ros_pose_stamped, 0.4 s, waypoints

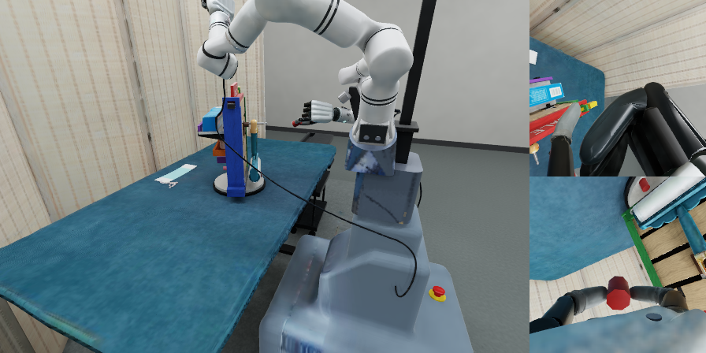R 287 -177 240, 87 -3 -48, 22 91 35, 23, tips -2 96 120, -15 117 149, -15 87 76, -34 79 72, -51 80 66. L 509 47 583, 55 -72 -41, -3 -51 86, 88, tips 6 71 142, 17 149 151, 21 87 84, 37 78 73, 54 80 67. Camera 1 906 486, 34 -85 -40, -93 -37 -1
right_pose: {position: {x: 0.2875, y: -0.1771, z: 0.2397}, orientation: {x: 0.190, y: 0.840, z: 0.096, w: 0.499}}
right_gripper: {position: 0.0234}
right_thumb: {thumb_x: -0.0021, thumb_y: 0.0958, thumb_z: 0.1198}
right_index: {index_x: -0.0146, index_y: 0.1166, index_z: 0.1495}
right_middle: {middle_x: -0.0154, middle_y: 0.0868, middle_z: 0.0764}
right_ring: {ring_x: -0.0342, ring_y: 0.0787, ring_z: 0.0725}
right_little: {little_x: -0.0514, little_y: 0.0802, little_z: 0.0662}
left_pose: {position: {x: 0.5088, y: 0.0466, z: 0.5827}, orientation: {x: 0.831, y: 0.130, z: 0.258, w: 0.476}}
left_gripper: {position: 0.0883}
left_thumb: {thumb_x: 0.0057, thumb_y: 0.0706, thumb_z: 0.1424}
left_index: {index_x: 0.0172, index_y: 0.1495, index_z: 0.1507}
left_middle: {middle_x: 0.0212, middle_y: 0.0867, middle_z: 0.0837}
left_ring: {ring_x: 0.0370, ring_y: 0.0776, ring_z: 0.0726}
left_little: {little_x: 0.0544, little_y: 0.0803, little_z: 0.0673}

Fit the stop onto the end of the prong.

right_pose: {position: {x: 0.3016, y: -0.1261, z: 0.2502}, orientation: {x: 0.077, y: 0.805, z: 0.111, w: 0.578}}
right_gripper: {position: 0.0000}
right_thumb: {thumb_x: -0.0021, thumb_y: 0.0957, thumb_z: 0.1199}
right_index: {index_x: -0.0146, index_y: 0.1160, index_z: 0.1493}
left_pose: {position: {x: 0.5089, y: 0.0466, z: 0.5826}, orientation: {x: 0.831, y: 0.130, z: 0.257, w: 0.476}}
left_gripper: {position: 0.0886}
left_thumb: {thumb_x: 0.0057, thumb_y: 0.0709, thumb_z: 0.1423}
left_index: {index_x: 0.0175, index_y: 0.1477, index_z: 0.1510}
left_ring: {ring_x: 0.0370, ring_y: 0.0777, ring_z: 0.0725}
